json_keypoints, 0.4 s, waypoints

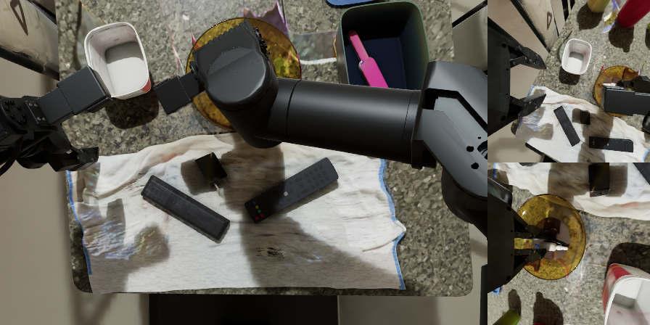R 498 0 31, 18 -10 -98, 88 47 11, 22. L 361 258 138, 12 -9 -99, -86 -50 -6, 67. Camera 287 -3 857, 4 0 -100, 1 -100 0
{"right": {"points": [476.7, 11.7, 148.7, 479.6, -9.7, 28.8, 516.0, 9.8, 33.4]}, "left": {"points": [346.5, 268.2, 256.8, 323.3, 236.0, 135.6, 397.9, 279.8, 140.6]}}

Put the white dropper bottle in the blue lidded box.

{"right": {"points": [486.1, -28.6, 218.5, 496.0, -46.4, 99.4, 520.2, -33.4, 102.7]}, "left": {"points": [345.9, 267.1, 257.0, 322.9, 235.1, 135.7, 397.5, 279.0, 141.0]}}
